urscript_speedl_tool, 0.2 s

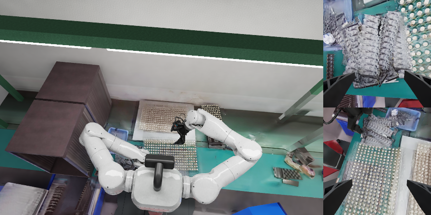R 119 1130 504, -47 88 -8, -17 0 99, 89. L -159 1319 398, -27 93 23, 93 31 -19, 90. Camera 1457, 2 84 54, 100 -3 0

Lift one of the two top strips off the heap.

speedl(in_tool([0.000, 0.000, 0.000, 0.00, 0.00, 0.00]), a=5) # right
rq_move(2) # right
speedl(in_tool([0.001, 0.001, 0.001, 0.00, 0.00, 0.00]), a=5) # left
rq_move(8) # left
